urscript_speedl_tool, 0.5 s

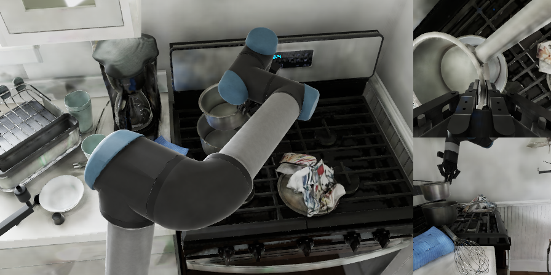R 110 849 856, -8 98 20, 81 18 -56, 9. Camera 1103, 0 76 66, 100 0 0

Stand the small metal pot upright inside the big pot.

speedl(in_tool([-0.008, 0.019, 0.046, 0.00, 0.00, 0.00]), a=5)
rq_move(254)
